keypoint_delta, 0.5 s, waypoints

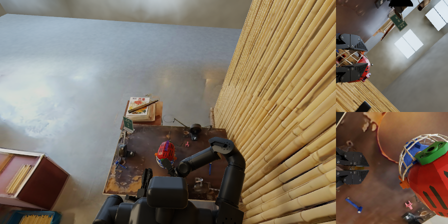R 125 1163 426, 23 91 34, 72 -39 57, 8. L -112 1097 423, 11 -12 99, 66 -73 -17, 31. Camera 1261, 2 75 66, 100 -2 0

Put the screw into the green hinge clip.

R483485470468476559440475558 L500500500497503501503497499
